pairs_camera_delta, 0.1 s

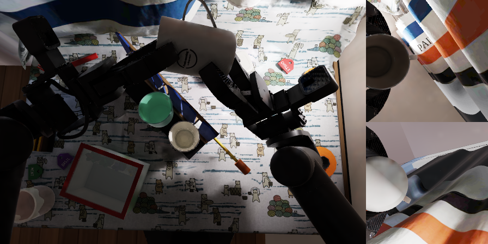R 38 -111 353, -70 -48 -53, 6 -78 62, 78. L -14 -120 347, 90 -39 -19, 2 49 -87, 79. Camera 691, -1 -15 -99

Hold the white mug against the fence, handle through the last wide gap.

R: position x=+0 y=+0 z=+0 grip=+27 | L: position x=+0 y=+0 z=+0 rotation rx=-0.1 ry=+0.0 rz=+0.0 grip=-41
